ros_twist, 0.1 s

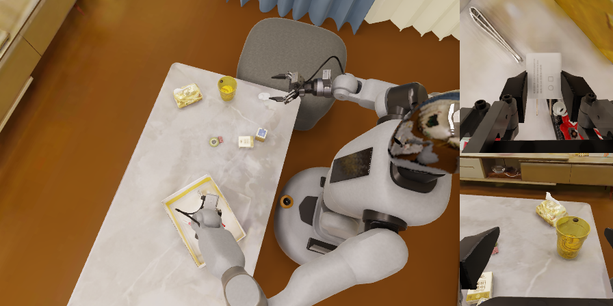R 381 -352 264, 95 14 -28, 14 -99 -1, 98. L 475 177 50, 6 -28 -96, -99 -10 -3, 32. Camera 361 324 1360, 8 -30 -95, -96 -29 1

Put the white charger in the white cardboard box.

right_twist: {linear: {x: 0.000, y: 0.000, z: 0.000}, angular: {x: 0.00, y: 0.00, z: 0.00}}
right_gripper: {position: 0.098}
left_twist: {linear: {x: 0.007, y: -0.009, z: -0.028}, angular: {x: 0.01, y: 0.01, z: -0.03}}
left_gripper: {position: 0.000}
